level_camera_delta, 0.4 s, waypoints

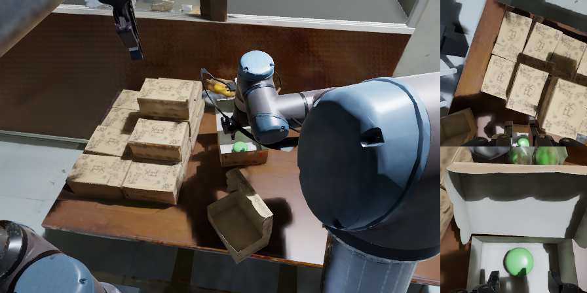R 63 658 645, -4 96 27, 99 0 15, 57. L -184 340 587, 7 100 1, -19 0 98, 20. Camera 764, -1 74 67, 100 1 0

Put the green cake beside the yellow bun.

R494590521500502504499 L500500500500500500499
